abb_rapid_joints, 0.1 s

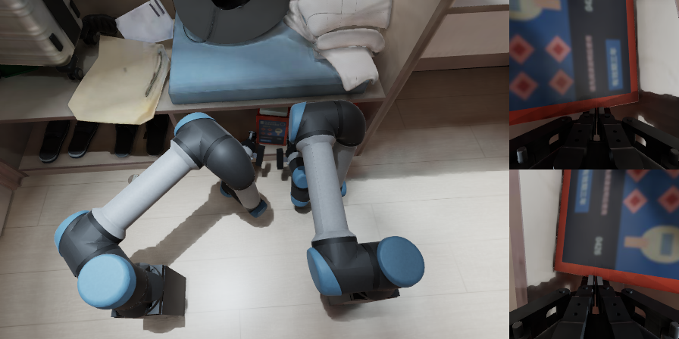R joints -178 -7 107 -254 -89 -91, 617 -190 60, 90 5 -42, 42 2 91, 1. L joints -229 -8 89 -234 -65 78, 653 -38 56, 84 -32 -43, -40 16 -90, 1. Camera -108 -2 1175, 46 -2 -89, -6 -100 -1
T_ROB_R: MoveAbsJ [-178.5,-7.3,106.9,-254.5,-88.7,-90.7], vmax, fine, tool0;
T_ROB_R: g_MoveTo 1.2;
T_ROB_L: MoveAbsJ [-229.0,-7.8,89.5,-233.7,-64.8,77.6], vmax, fine, tool0;
T_ROB_L: g_MoveTo 1.1;

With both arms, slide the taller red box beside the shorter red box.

T_ROB_R: MoveAbsJ [-179.2,-7.3,107.9,-255.5,-89.9,-90.1], vmax, fine, tool0;
T_ROB_R: g_MoveTo 0.4;
T_ROB_L: MoveAbsJ [-229.2,-7.5,87.6,-232.8,-67.4,78.8], vmax, fine, tool0;
T_ROB_L: g_MoveTo 0.0;
